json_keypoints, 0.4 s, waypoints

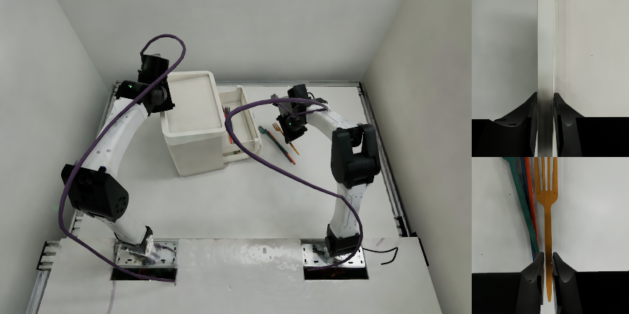R 420 -190 60, 31 18 -93, 49 -87 -1, 6. L 415 254 262, 69 18 -70, 25 -97 0, 15. Camera -175 12 950, 50 0 -87, 1 -100 0
{"right": {"points": [381.7, -212.2, 172.2, 413.1, -178.6, 60.6, 425.9, -201.6, 60.4]}, "left": {"points": [332.2, 232.0, 346.2, 419.4, 236.9, 262.0, 410.4, 271.2, 262.1]}}

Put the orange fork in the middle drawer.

{"right": {"points": [380.4, -212.3, 190.9, 417.6, -180.6, 80.8, 427.3, -198.1, 80.9]}, "left": {"points": [335.3, 232.1, 342.4, 418.5, 244.2, 256.2, 413.4, 263.5, 256.3]}}
